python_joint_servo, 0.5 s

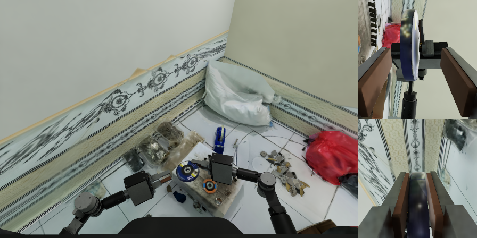R joints 97 -95 -91 -78 73 67 6, 492 -64 245, 35 91 -22, -18 -17 -97, 13. L joints -68 -94 119 -108 -75 39 -12, 432 52 249, 43 -90 0, 17 8 98, 38. Torso joints 72. Base. Camera 134 -1 941, 67 1 -75, 0 -100 -1
right.servo_j([1.695, -1.664, -1.580, -1.364, 1.272, 1.165, 0.113])
right.gripper.move(0.013)
left.servo_j([-1.190, -1.641, 2.075, -1.892, -1.308, 0.677, -0.216])
left.gripper.move(0.038)
torso.move(0.072)
base.move(0.000, 0.000, 0.000)

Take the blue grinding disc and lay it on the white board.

right.servo_j([1.600, -1.726, -1.568, -1.369, 1.345, 0.989, 0.001])
right.gripper.move(0.000)
left.gripper.move(0.039)
